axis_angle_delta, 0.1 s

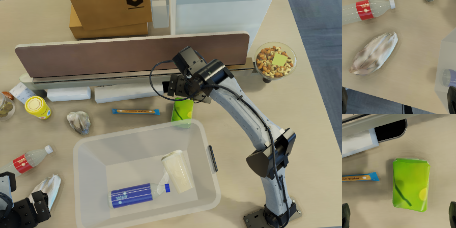R 474 -160 189, 35 6 -93, -43 -88 -22, 97. L 269 358 302, 46 1 -89, 1 -100 -1, 98. Camera 112 30 951, 37 -14 -92, -35 -94 0

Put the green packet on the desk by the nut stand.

right position: -1.3 0.9 -3.9; rotation: -0.55 0.73 -0.41 7.2; gripper: 9.8
left position: 0.0 0.0 0.0
